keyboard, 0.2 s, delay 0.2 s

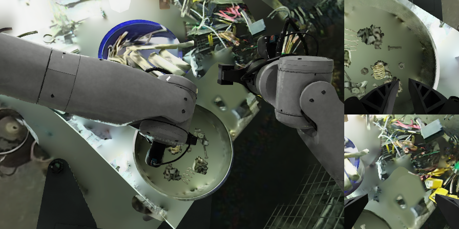R 247 654 329, -3 84 54, 100 1 5, 89. L 66 760 204, 2 100 9, -97 0 25, 24. Camera 852, 12 94 33, 99 -13 0

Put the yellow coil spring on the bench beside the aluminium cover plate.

R> x1 L> d10 f4 q2 z17
